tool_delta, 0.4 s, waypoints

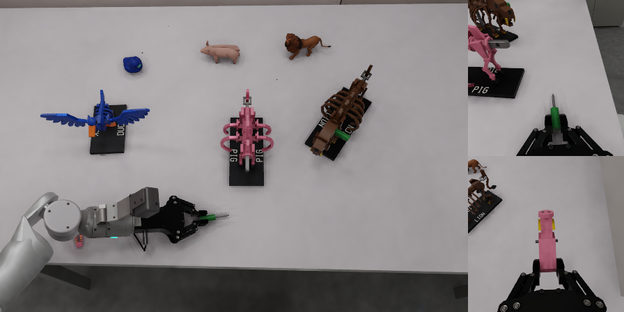R 482 617 229, -5 64 76, 100 0 7, 22. L -71 823 232, 92 37 14, 15 0 -99, 11. Camera 848, -1 91 41, 100 1 0

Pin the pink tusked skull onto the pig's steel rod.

R500500500500500500478 L524499491501500500489
